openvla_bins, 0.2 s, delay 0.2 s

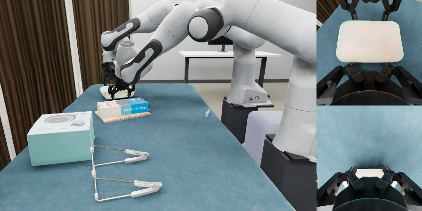R -267 -101 1377, 9 99 10, 90 -13 43, 85. L -206 -48 1263, -20 71 67, 90 -15 42, 81. Camera 360, 0 -95 -31

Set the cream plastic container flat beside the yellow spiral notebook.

128 124 127 128 128 128 255 128 124 127 128 128 128 243
